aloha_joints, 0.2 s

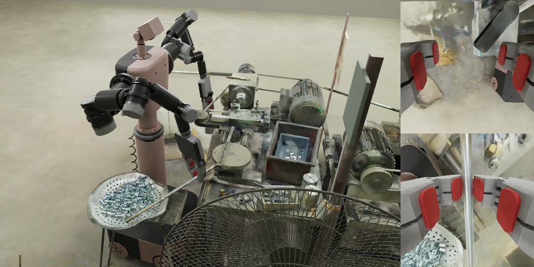R joints 20 79 125 84 -63 34 -6, 373 -203 129, 20 10 -97, 84 -52 12, 22. L joints 110 -16 124 117 111 23 -43, 144 600 -17, 20 -7 -98, 5 -100 9, 106. Camera 851 -1469 1318, -29 77 -56, 94 35 0
[1.924, -0.274, 2.168, 2.050, 1.931, 0.400, -0.751, 1.00, 0.342, 1.371, 2.174, 1.461, -1.102, 0.597, -0.110, 0.21]

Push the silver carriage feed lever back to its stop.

[1.945, -0.284, 2.157, 2.061, 1.931, 0.378, -0.764, 1.00, 0.317, 1.350, 2.194, 1.425, -1.113, 0.617, -0.171, 0.26]
